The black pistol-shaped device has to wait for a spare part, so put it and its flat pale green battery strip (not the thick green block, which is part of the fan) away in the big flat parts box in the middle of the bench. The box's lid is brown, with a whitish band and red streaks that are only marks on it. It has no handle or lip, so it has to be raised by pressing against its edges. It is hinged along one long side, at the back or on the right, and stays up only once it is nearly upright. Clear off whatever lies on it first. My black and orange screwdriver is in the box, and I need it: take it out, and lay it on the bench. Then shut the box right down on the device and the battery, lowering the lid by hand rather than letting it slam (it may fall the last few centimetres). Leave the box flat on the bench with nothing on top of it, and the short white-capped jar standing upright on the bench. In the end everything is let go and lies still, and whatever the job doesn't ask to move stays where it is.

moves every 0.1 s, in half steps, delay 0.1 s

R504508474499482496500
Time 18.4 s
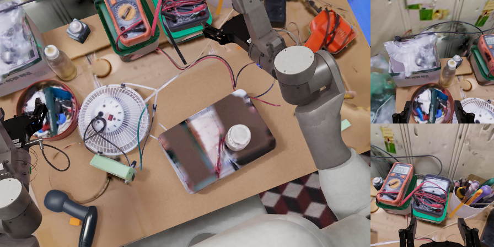C578 R515711352455557568583500555070e584703244 L412712303479559578596499527071e435700177

R509514448499466491500
R522526427497452484500
R523530413496442482500
R530534409498440480500
R529534406498440480500
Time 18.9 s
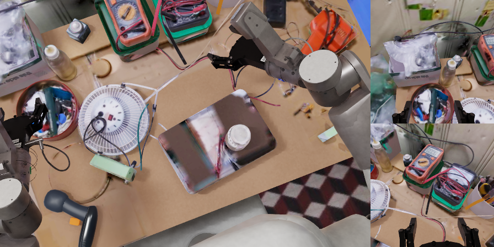C578 R516715338439562549561497579070e604695245 L412712303479559578596499527071e435700177

R530536405496440482500
R527534406496440482500
R529536406496440480500
R527536406496438480500
R527534408496438482500
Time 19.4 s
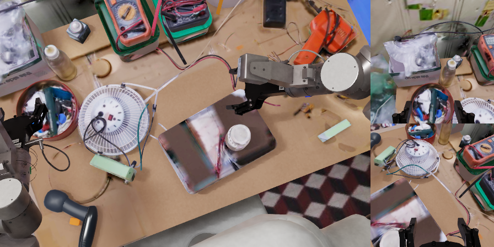C578 R522722311432573507504494600070e625674252 L412712303479559578596499527071e435700177

R525534407496440482500
R521526425496450486500
R516520440497458489500
R510510472500478494500e503476530
R501502492501494498500e503484518
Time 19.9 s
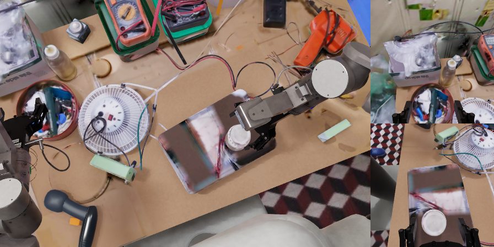C578 R527729292445580477462500592070e629664262 L412712303479559578596499527071e435700177

hold
hold
hold
hold
R499526502
R499554502
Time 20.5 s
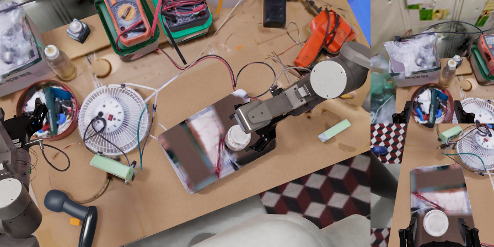C578 R527730291447581476459500591070e629662264 L412712303479559578596499527071e435700177

R500562500
R498554499
R497538501
R498524499e494506504
R497512501e498498506
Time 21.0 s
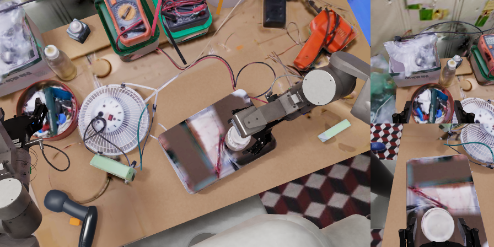C578 R527742291447581476459500591070e627668263 L412712303479559578596499527071e435700177

R500504500
hold
hold
hold
R500500500500498500469 L500500500500500500460
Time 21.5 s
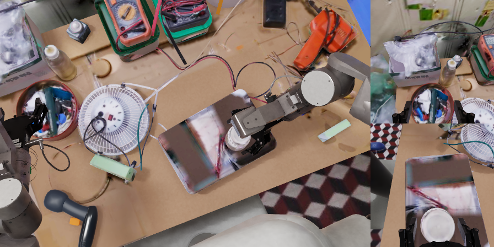C578 R527743291447581476459500591070e626667263 L412712303479559578596499527071e435700177

R500500500500498500469 L500500500500500500460
R502500501500500500478 L500500500500500500460
R502502501500500500487 L500500500500500500460
R500502500500500500487 L500500500500500500472
R500500500500500500487 L500500500500500500488
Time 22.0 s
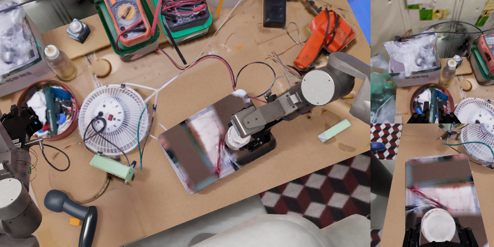C578 R527743292446581476459500591052e627667264 L412712303479559578596499527007e435699176

hold
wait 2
R505474504 L528510486500514500500
R510448508 L554522472500528500500
R537452527502492501490 L581538453497542501500
R565472545500484500490 L596546446497550501500
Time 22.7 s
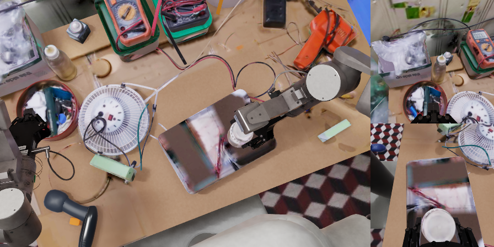C578 R527738292446581476459500591052e628664264 L417713301486558581598499518000e432696171

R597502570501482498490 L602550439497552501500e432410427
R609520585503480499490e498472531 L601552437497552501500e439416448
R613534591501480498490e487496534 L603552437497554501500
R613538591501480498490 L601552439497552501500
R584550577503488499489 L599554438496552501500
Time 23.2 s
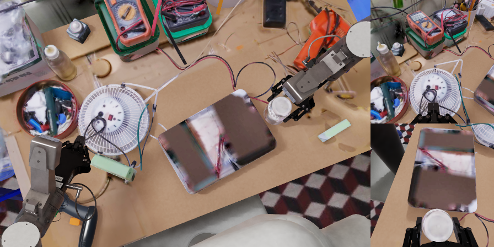C578 R553740309453581464440501580047e628658271 L445723287527557578595500468000e416677156

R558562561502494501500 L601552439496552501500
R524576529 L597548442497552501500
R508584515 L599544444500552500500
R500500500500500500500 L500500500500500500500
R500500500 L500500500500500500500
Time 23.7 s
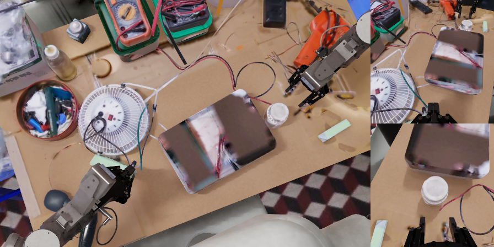C578 R564756318455581462437501577040e620668276 L468734274555558560574499433000e410672158

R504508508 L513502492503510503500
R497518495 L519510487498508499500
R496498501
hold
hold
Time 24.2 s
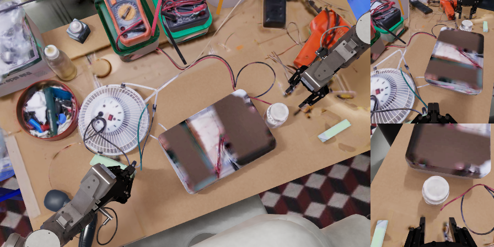C578 R565757318456581462436501577040e620668276 L469734274556558560573500432000e410672158

hold
R493502496502500501530
R487506489500500500530
R478512478500500500521
R470516471499500502505e506484506
R464518463e505482510
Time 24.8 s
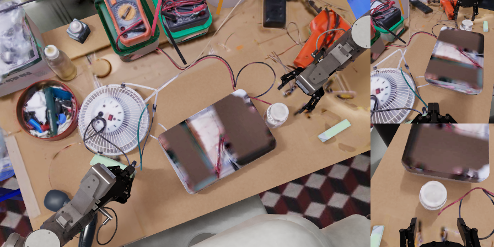C578 R561758316454581464437499578068e620668275 L469734274556558560573500432000e410672158

R470518465
R466516468
R468516468499498502500
R482510477
R493504489e501492504
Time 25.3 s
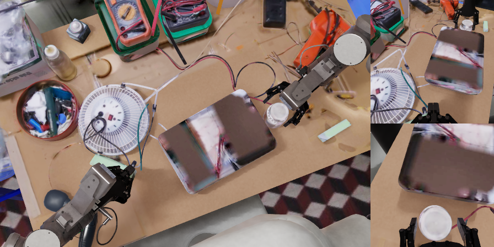C578 R553761309454581463436499577069e621667276 L469734274556558560573500432000e410672158

Re502492507
hold
hold
hold
hold
R501500498500500500470
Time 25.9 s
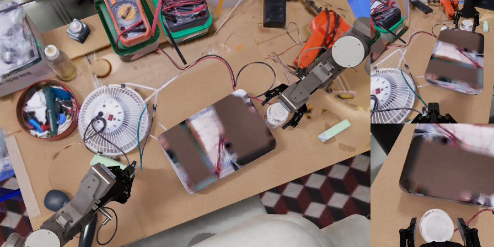C578 R553762308454581463436499577069e621666276 L469734274556558560573500432000e410672158

R501500498500500500470
R502500501500500500479
R500502500500500500488
R500500500500500500488
R501500498500500500488
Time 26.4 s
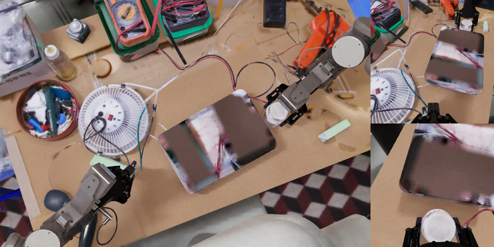C578 R553762308454581463436499577051e621665276 L469734274556558560573500432000e410672159

R504472501 L523510487500512500500
R505442504 L547520473500526500500
R522438522 L571530463501538498500
R535452533 L581536460501544498500
R546482545501502498490 L578546461501546498500
R550504553 L570548467501544498500
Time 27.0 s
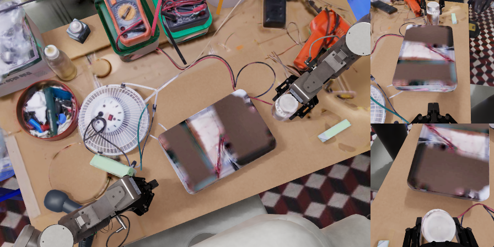C578 R556752311454580462436500577051e624659277 L481740266569558543554500416000e410676163

R533536539e478516520 L551558479500526500500
R516554527e473524523 L536564487502510501500
R505546510 L520568492
R497528508 L508566496
R495512503 L499540502
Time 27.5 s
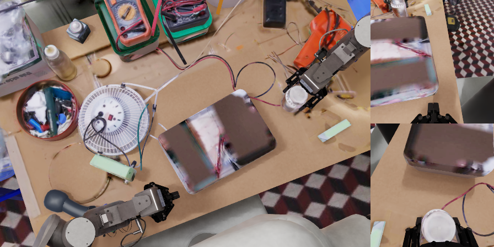C578 R565760318455581463437500577051e620664280 L493756260577558528535500406000e415685170

R497504501 L499514502
hold
hold
hold
R499498502500500500519
R499498502500500500519
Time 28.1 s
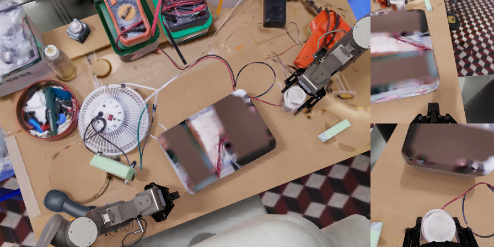C578 R564761318454581463437500578053e619665280 L493760260577558528535500406000e417687171

R500496500500500500515
R500494500
R499470496e515464505
R500446494e524446504
R496442473
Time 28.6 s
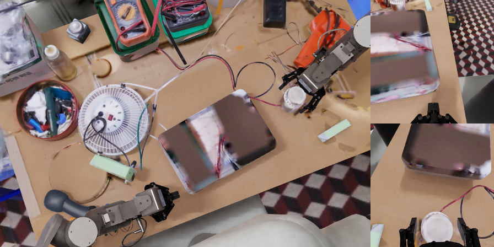C578 R563757318454580463437500578069e621661280 L493760260577558528535500406000e417687171

R486450453
R477474417499500496500
R472492396
R476516401
R485534425499500497500
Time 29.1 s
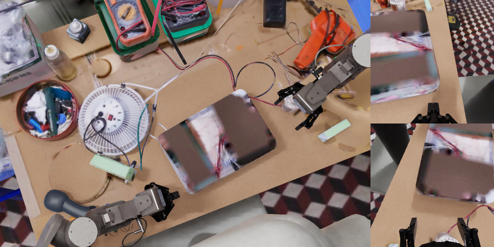C578 R558749306454582465438499579069e628648277 L493760260577558528535500406000e417687171

R493550458
R498556474
R499538489
R500514494
hold
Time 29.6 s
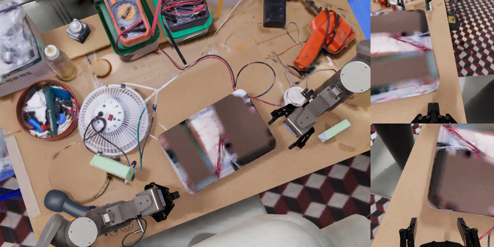C578 R556759296455582465438500579069e627651277 L493760260577558528535500406000e417687171

hold
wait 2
R499500497500498500460 L502498501
R495500496500498500460
R495500496498498499460 L504498501
R495500496498500499460 L506498502
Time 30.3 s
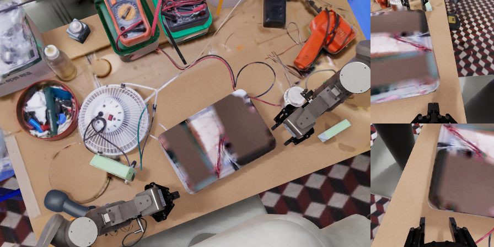C578 R555760295455582465438500578040e627651277 L493760260577558529535500406000e417687171

R496500501500500500472 L506498502
R496500501502500501488 L506498502
R496500499 L506500502
R496498499 L506500502
R497500497 L506500502
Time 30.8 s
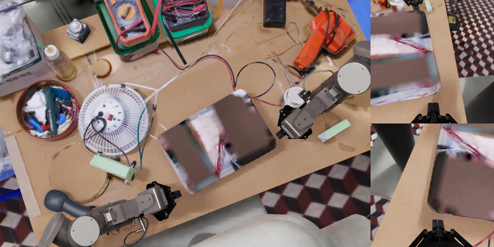C578 R554760295455582464438500578000e627652277 L494760261577558529535500406000e417688171

R495500496 L506500502
R490500492 L511500506
R484500491 L516500509
R483500488 L518500510
R482500490 L516500508
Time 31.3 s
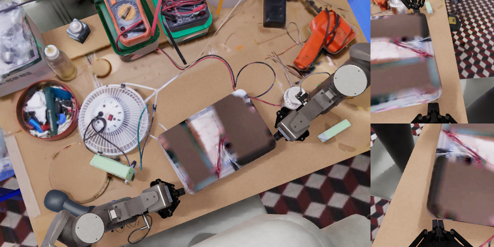C578 R552760294455582464438500578000e627652277 L497760262577558529535500406000e418689172

R486496491 L511498504
R486492491 L511492504
R486476491 L509476503
R484460492 L509460505
R482444498 L508440509
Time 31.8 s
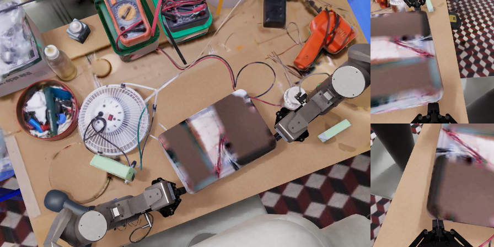C578 R552758293457583465438501579000e627651277 L497759263575559528535500406000e419689173

R478436501 L504430512
R473426512 L499422523504500495500
R471422518 L494416530504500495500
R465420530 L488416542
R459422539 L483416551
